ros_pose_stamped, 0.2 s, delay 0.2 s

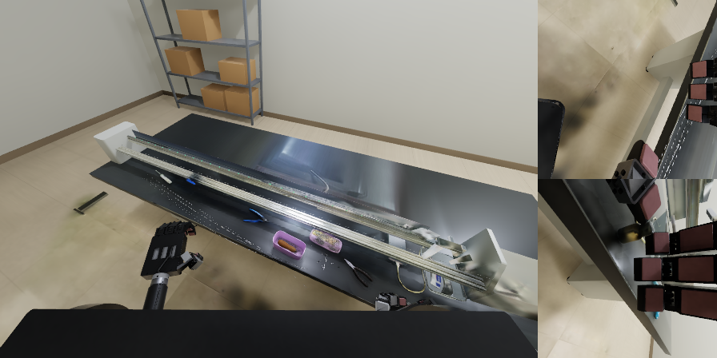R 262 -508 42, 93 -36 6, -37 -93 7, 13, tips -20 94 158, -31 116 145, -40 123 110, -37 142 86. L 426 307 80, 62 -68 -38, -61 -73 31, 90, tips -28 -96 160, 5 -190 194, 4 -213 168, 3 -230 137. Base. Camera 110 0 801, 71 0 -70, 0 -100 0
right_pose: {position: {x: 0.2624, y: -0.5081, z: 0.0421}, orientation: {x: 0.677, y: -0.104, z: 0.711, w: 0.160}}
right_gripper: {position: 0.0133}
right_thumb: {thumb_x: -0.0198, thumb_y: 0.0938, thumb_z: 0.1581}
right_index: {index_x: -0.0308, index_y: 0.1159, index_z: 0.1451}
right_middle: {middle_x: -0.0397, middle_y: 0.1229, middle_z: 0.1101}
right_ring: {ring_x: -0.0370, ring_y: 0.1424, ring_z: 0.0858}
left_pose: {position: {x: 0.4263, y: 0.3070, z: 0.0804}, orientation: {x: 0.807, y: -0.203, z: 0.462, w: 0.306}}
left_gripper: {position: 0.0902}
left_thumb: {thumb_x: -0.0277, thumb_y: -0.0957, thumb_z: 0.1600}
left_index: {index_x: 0.0052, index_y: -0.1897, index_z: 0.1938}
left_middle: {middle_x: 0.0038, middle_y: -0.2127, middle_z: 0.1676}
left_ring: {ring_x: 0.0026, ring_y: -0.2302, ring_z: 0.1370}
base: {forward: 0.0000, left: 0.0000, turn_left: 0.000}

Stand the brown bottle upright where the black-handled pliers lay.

right_pose: {position: {x: 0.2628, y: -0.5078, z: 0.0417}, orientation: {x: 0.680, y: -0.104, z: 0.708, w: 0.161}}
right_gripper: {position: 0.0276}
right_thumb: {thumb_x: -0.0208, thumb_y: 0.0934, thumb_z: 0.1589}
right_index: {index_x: -0.0356, index_y: 0.1211, index_z: 0.1502}
right_middle: {middle_x: -0.0391, middle_y: 0.1402, middle_z: 0.1251}
right_ring: {ring_x: -0.0365, ring_y: 0.1602, ring_z: 0.1003}
left_pose: {position: {x: 0.4263, y: 0.3070, z: 0.0803}, orientation: {x: 0.807, y: -0.203, z: 0.463, w: 0.307}}
left_gripper: {position: 0.0897}
left_thumb: {thumb_x: -0.0273, thumb_y: -0.0960, thumb_z: 0.1598}
left_index: {index_x: 0.0050, index_y: -0.1895, index_z: 0.1937}
left_middle: {middle_x: 0.0041, middle_y: -0.2126, middle_z: 0.1675}
left_ring: {ring_x: 0.0027, ring_y: -0.2301, ring_z: 0.1369}
